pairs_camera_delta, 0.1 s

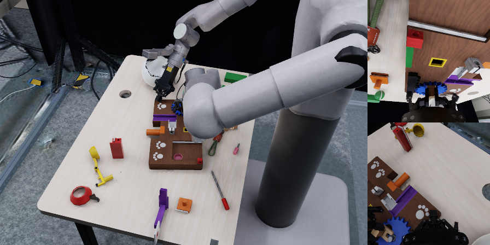R -93 -89 1387, -42 90 12, -65 -39 65, 0. L 5 -49 1325, -13 25 96, -97 17 -18, 12. Camera 984, 0 -69 -72

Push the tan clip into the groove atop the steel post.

R: position x=+2 y=+2 z=+2 rotation rx=+0.2 ry=+0.3 rz=-0.3 grip=+1 | L: position x=-1 y=-2 z=+2 rotation rx=+0.0 ry=+0.0 rz=-0.3 grip=-12
